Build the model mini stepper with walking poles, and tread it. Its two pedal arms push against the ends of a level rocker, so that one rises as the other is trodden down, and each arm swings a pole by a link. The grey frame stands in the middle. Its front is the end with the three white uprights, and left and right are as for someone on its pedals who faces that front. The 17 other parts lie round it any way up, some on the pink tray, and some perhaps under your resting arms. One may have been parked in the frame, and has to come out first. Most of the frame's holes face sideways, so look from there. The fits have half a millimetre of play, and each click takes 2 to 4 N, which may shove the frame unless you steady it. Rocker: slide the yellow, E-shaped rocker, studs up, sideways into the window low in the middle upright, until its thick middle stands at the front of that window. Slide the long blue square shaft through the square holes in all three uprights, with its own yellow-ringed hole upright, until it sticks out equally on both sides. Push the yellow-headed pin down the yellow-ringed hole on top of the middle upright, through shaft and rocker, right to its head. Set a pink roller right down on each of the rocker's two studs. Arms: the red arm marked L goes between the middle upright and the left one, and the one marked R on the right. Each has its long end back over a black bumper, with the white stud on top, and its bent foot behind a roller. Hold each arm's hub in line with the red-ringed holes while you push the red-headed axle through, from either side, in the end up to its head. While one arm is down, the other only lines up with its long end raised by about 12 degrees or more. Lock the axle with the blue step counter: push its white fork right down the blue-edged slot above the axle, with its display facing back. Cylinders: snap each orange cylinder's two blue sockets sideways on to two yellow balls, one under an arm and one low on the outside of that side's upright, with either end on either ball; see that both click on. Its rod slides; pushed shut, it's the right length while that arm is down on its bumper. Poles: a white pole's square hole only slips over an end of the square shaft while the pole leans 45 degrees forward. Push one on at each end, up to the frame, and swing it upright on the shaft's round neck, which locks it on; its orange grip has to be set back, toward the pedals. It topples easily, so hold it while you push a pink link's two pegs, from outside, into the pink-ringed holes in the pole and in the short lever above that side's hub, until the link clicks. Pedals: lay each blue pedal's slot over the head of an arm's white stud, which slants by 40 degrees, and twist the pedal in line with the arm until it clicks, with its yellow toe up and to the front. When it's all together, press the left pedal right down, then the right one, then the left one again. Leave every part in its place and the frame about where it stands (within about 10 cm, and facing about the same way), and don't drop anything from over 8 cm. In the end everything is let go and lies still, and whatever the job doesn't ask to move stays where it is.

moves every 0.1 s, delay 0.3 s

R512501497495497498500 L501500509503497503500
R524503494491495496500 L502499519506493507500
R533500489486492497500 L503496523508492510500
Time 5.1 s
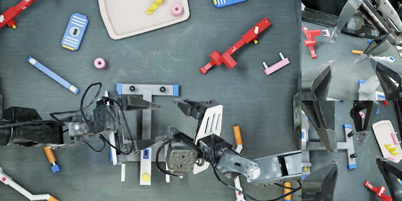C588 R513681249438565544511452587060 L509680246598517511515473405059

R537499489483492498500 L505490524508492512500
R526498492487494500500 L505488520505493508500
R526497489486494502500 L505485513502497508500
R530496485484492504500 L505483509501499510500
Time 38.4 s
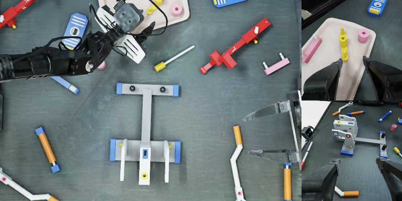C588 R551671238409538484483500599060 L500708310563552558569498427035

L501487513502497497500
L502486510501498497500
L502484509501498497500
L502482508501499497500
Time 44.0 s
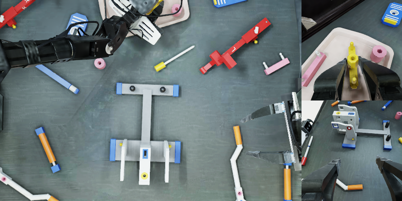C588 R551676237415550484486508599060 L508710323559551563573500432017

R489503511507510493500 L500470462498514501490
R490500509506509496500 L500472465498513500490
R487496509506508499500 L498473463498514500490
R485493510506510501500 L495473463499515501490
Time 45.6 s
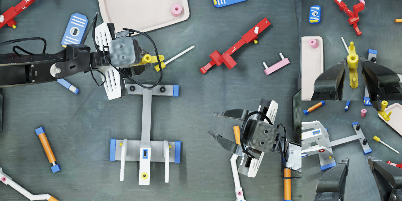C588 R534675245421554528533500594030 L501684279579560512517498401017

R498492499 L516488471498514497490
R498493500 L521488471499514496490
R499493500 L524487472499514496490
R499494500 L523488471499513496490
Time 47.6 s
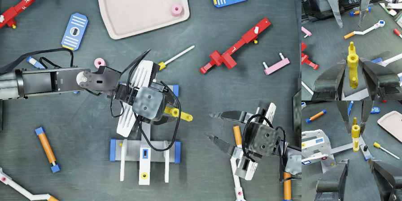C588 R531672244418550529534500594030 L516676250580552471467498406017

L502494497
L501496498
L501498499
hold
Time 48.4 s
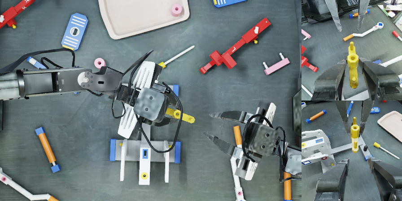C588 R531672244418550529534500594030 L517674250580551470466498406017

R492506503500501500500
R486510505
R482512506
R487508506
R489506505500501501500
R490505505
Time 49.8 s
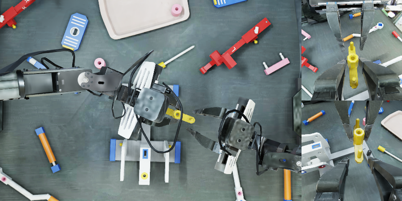C588 R523678246418549529534501594030 L517674249580551470466498406017

R499499503
R499499503
R499498503
R499499503
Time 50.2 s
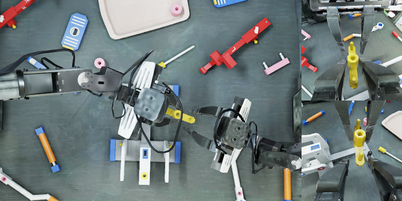C588 R522679247418550529534501594030 L517674250580551470466498406017

R499499502499500500475
R499499502499500500475
R499499500500500500487
R500499500500500500494
R500499501500501500494
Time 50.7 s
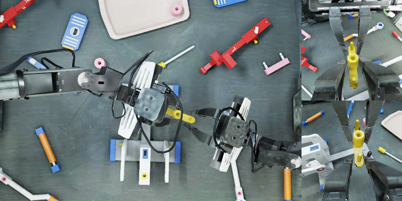C588 R521679247418550529535501594015 L517674250580551470466498406017

R500498500500500500494
hold
hold
hold
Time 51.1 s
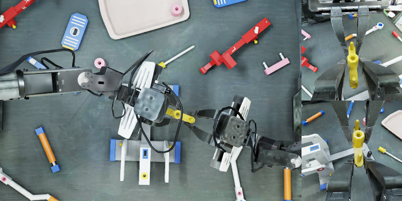C588 R521679247419550529535501594013 L517674250580551470466498406017

hold
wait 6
L500500501501500500514
L499500500500500500512
L489494504500500500509
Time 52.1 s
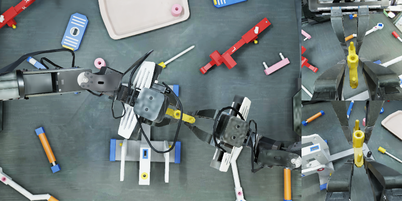C588 R521679247419550529535501594013 L517674250581551470466498406017

L478486508
L472484509
R500502499 L472488511
R510508490500498499490 L473495505500499503500
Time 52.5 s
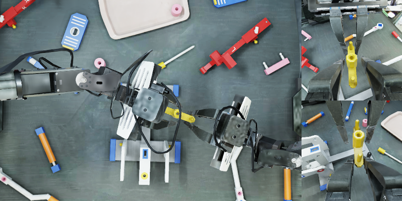C588 R521678247418550530535502594013 L516672249581551470466499406028

R520514480500496498490 L474501500500499504500
R520514478500495498490 L480502498501499504500
R524515476500494498490 L478505494501499505500
R528518478500494498490 L473506491502498505500
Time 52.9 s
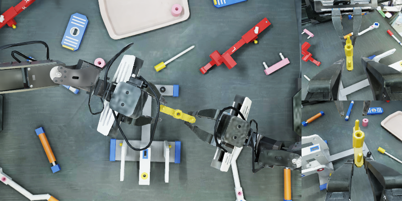C588 R522679246418550529534501594013 L507667251581551470466499406028

R532519475500492498490 L469507486502498506500
R524515482500494498490 L477507490502499504500
R519515481500494498490 L474508492502498504500
R517518477500493498490 L466509492502497505500
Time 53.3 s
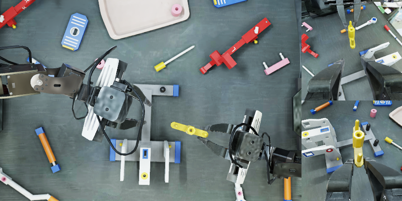C588 R530683238417551523527501596013 L500666249579555473469498405028

R518521469501490498490 L459508489503496505500
R515518478502492498490 L470508492503498504500
R504518479501493498490 L470509495504497502531
R495520476500494498490 L465512496503496501531
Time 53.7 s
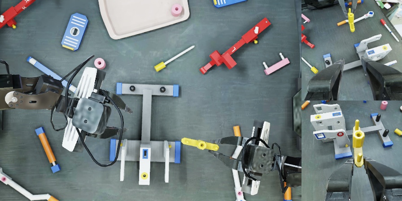C588 R536688230416552515519502598013 L490666246578558476472498404028

R491522470501493498490 L460511495503496500518
R488522470500493498490 L459510495503496499500
R486523475500494498490 L458512497503495497500
R488518482500496499490 L466512498503496497500
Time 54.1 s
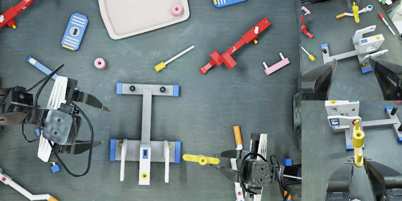C588 R537693223416553509512501599013 L480666244578559481476499403055

R487519491 L467512497502498495500
R486521498 L465514498501499493500
R488516502 L473513498501500495500
R490515503 L477514497500500494500
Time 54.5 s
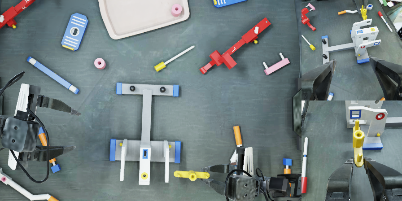C588 R532701212417555503504500600013 L464666242583554487484500401058

R491514502 L479516496499501494500
R493512502 L483515496500502496500
R491509503499500500490 L487514496500502497500
R490508503 L488514496499502497500
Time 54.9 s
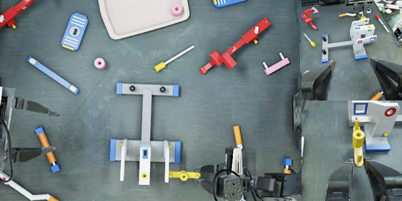C588 R528707212417555503503500600013 L454667241589545487486499401058

R491507504 L490513497
R492505503 L495512497
R493504503 L498511498
R493502503 L499513499502501503500
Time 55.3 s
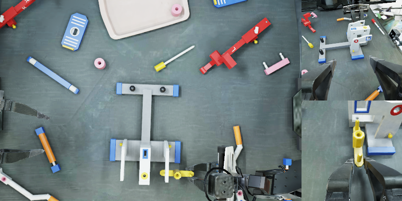C588 R525710212417555502502500600013 L449669239592537484484497401058

R493502503 L500512500502501503500
R493502503 L500512500501500503500
R495502503 L500511501502500503500
R497501502 L501509500502500503500
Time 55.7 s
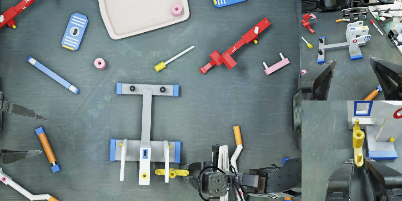C588 R522712212417555502502500600013 L448669239592536483483497401058

R500500502 L501506500
L500503500
R501500502 L499502500
R501500502
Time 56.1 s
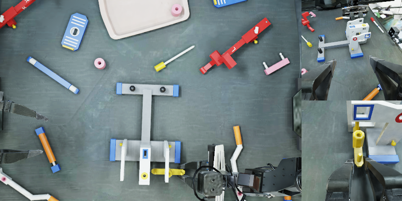C588 R520712213417556502502500600013 L449671239591538484483498401058

R501500502
R501500502
R501501502
hold
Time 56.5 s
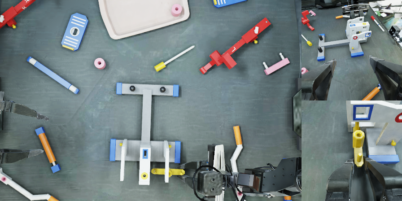C588 R520712213417556502503501600013 L449672239591538484483499401058

hold
hold
hold
hold
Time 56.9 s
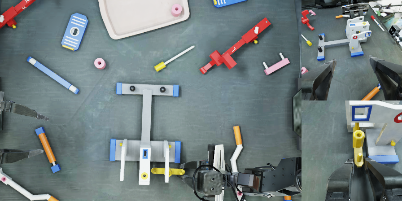C588 R520712213417555502503501600013 L448672239591539484483499401058

R494500500
R488501501
R483501500
R480500499
R481501500
R481500500
R484500500
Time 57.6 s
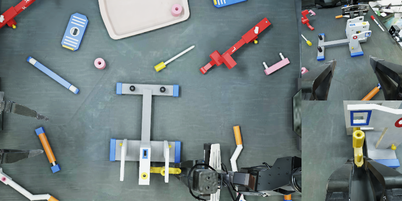C588 R517712213417556502503501600013 L448672239591539484483499401058

R485501499
R490500497
R491499498
R491500498
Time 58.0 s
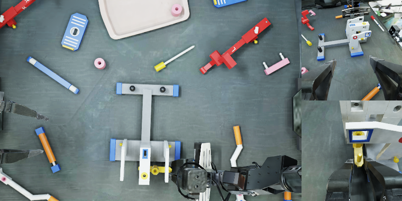C588 R511713214417556503504501600013 L448672239591539484483499401058

R490500498
R489499499
R490499498
R490499498
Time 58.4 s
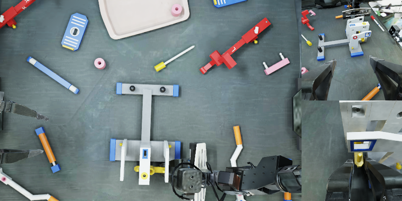C588 R509713214417556503504501600013 L448672239591539484483499401058

R493499498
R495499498
R497499498
R496498498
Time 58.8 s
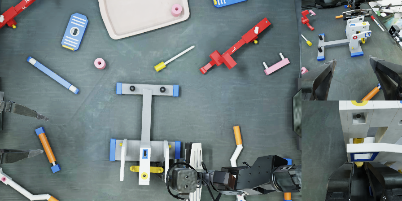C588 R506713214417556503504501600013 L448672239591539484483499401058

R497499498
R497499498
R498500498
R498499498
R499499498
hold
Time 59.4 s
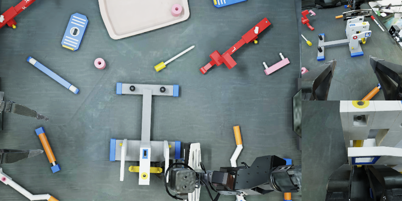C588 R506713214417556502504501600013 L448672239591539484483499401058

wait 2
R500500500500500500514 L503505507504498504500
R500500500499500500509 L505509515509496507500
R512492499499500500506 L507512523513495511500
R523484500 L508512527516495513500
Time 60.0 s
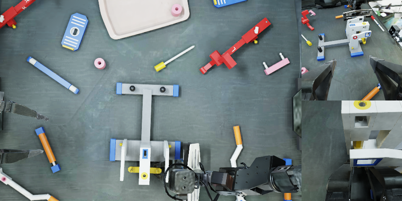C588 R505713214417556502503501600013 L448672239591539484483499401058

R530474499500501501500 L507514529516495516500
R531469497 L505514528515496517500
R529466497499499501500 L503513526512497516472
R526464499498499501500 L502511524511497515472
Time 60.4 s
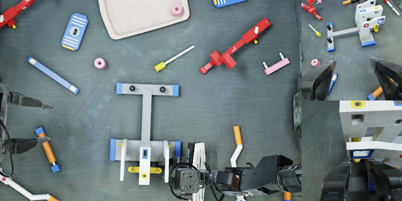C588 R509710214417556503504501600021 L450677246584553496487513402058

R522472499 L502508519508497512483
R518471500495497503500 L501507516507499512500
R516468500493494505500 L501507517507500512500
R515465502492493506500 L500508518506500513500
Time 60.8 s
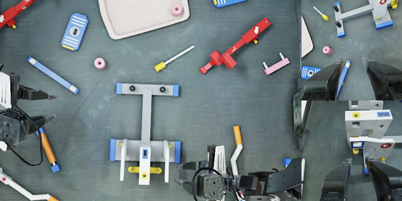C588 R518697214416554502503502600021 L450683254572569507485525404032

R516465506492492507538 L499508517505500513500
R517465510493491507538 L497508517504501514500
R518469510494490507525 L497508516504501513500
R523475513497491506506 L496509516502501514500
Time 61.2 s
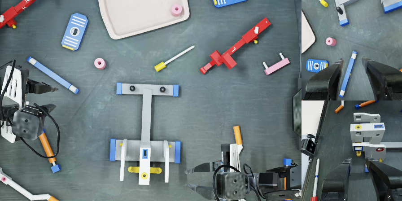C588 R523685213413548491496510599027 L449687260560579513479531407031

R528480516500491504500 L496509515502502514500
R528486515501492503500 L496507514501502513500
R528493521503495502500 L496507513500503513500
R531501524506497501500 L495508513499503514500
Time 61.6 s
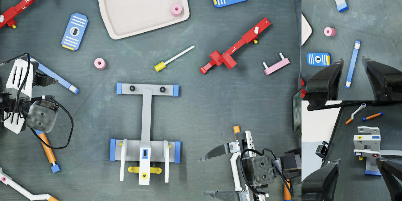C588 R529672217410538478484517597058 L448692265544588515470530409031

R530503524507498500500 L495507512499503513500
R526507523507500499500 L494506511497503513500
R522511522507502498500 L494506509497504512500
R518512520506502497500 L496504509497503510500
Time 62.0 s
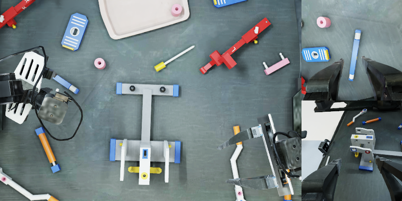C588 R539667225409534475478513597058 L445696269528595513460524411031

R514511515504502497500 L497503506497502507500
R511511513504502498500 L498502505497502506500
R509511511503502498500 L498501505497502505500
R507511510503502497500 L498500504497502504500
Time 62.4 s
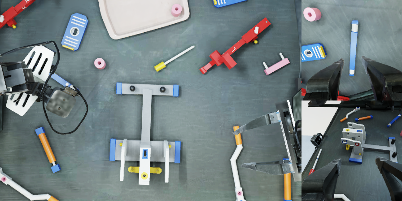C588 R546668232409535479480506598058 L443699272514599509453514413031

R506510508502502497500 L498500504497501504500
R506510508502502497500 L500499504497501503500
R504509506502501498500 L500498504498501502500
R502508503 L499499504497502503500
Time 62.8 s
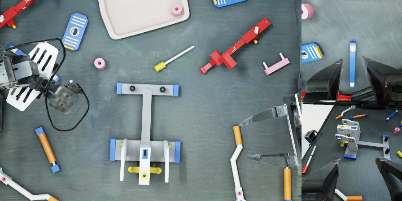C588 R549669236408536482482502598058 L442701273506600505449507414031

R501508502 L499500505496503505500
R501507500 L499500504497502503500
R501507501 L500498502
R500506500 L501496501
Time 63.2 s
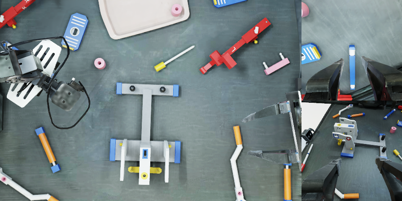C588 R550670238408536484483500599058 L441702274501600501446501416031

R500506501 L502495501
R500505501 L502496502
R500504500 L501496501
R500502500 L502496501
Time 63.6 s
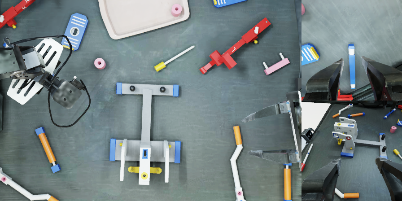C588 R550670238408536484483500599058 L440703274498600499445498417031

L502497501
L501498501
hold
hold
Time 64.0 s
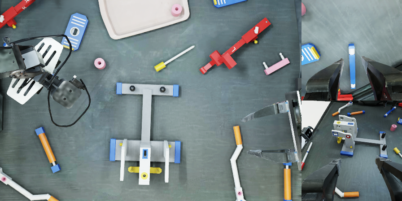C588 R550671238409538484483500599058 L440703274499600499445498417031

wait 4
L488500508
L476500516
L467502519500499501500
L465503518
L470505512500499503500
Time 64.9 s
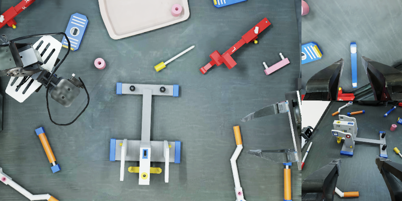C588 R550671238409538485483500599058 L439701276501600499444500417031

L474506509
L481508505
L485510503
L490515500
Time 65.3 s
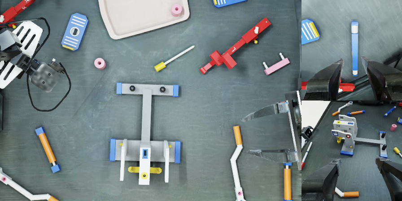C588 R550671238409538485483500599058 L430701283501600500445501416031

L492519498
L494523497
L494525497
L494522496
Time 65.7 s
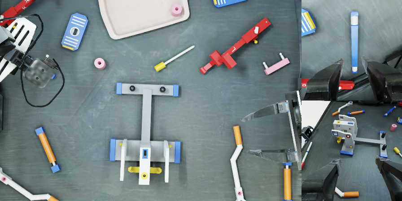C588 R551671238409538485483500599058 L427703285500600501446501416031

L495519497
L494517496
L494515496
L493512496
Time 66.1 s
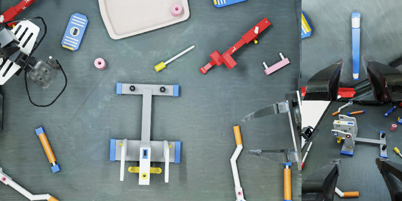C588 R551671238409538485483500599058 L427709286501600501446501416031

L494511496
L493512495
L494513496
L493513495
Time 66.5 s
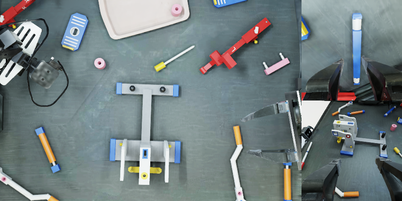C588 R551671238409538485483500599058 L427712286501600501446501416031

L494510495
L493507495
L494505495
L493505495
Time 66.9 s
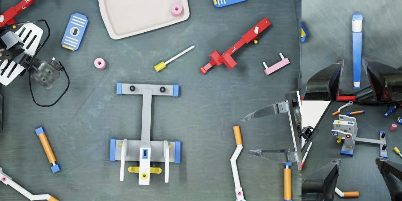C588 R551671238409538485483500599058 L427715286501600501446501416031

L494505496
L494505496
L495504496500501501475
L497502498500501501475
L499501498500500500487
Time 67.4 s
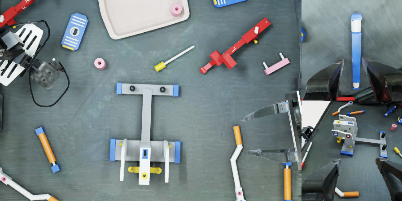C588 R551671238409538485483500599058 L426715285500600500445500416031

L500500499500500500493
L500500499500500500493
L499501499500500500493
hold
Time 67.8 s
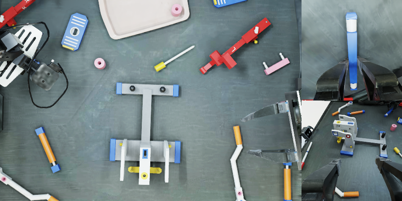C588 R551671238409538485483500599058 L425716285499600500445500416013

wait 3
R497502498495502497500 L500485500
R494504495490503493500 L501471499500501500490
R490504491485505490500 L507463497501506500490
R488504489482505488500 L515462497502512498490
R487503487481505488500 L519461494503518498490
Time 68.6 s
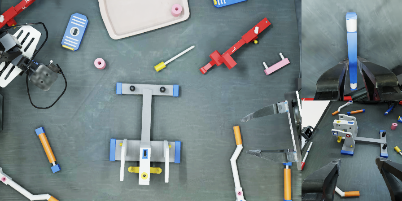C588 R550672238410540484484503599058 L424714284498600500445499416013

R487502484481505489500 L520459492503520498490
R491501488487503493500 L516469494503515498490
R489498487487503494472 L514468493503515498490
R487497485484503494472 L514463491503518498490
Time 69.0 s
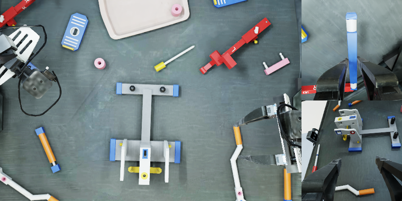C588 R546674235415549481493525597058 L427703281498600501434499425013

R489498487487502495483 L512468492503515498490
R487497487485503495500 L510467490503515497490
R484496486484504494500 L508463487503517497490
R486495488486504495500 L508467490503515498490
